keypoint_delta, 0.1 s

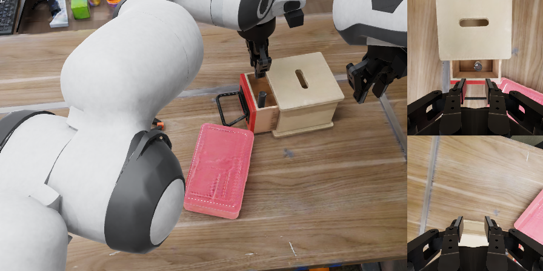R 304 630 544, 0 100 -1, -93 0 -37, 32. L 114 698 675, 13 99 4, 20 1 -98, 29. Camera 883, 0 82 58, 100 0 0

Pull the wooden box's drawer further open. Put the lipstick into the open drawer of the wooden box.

R500500500496500499504500502 L498500498499500499499500499
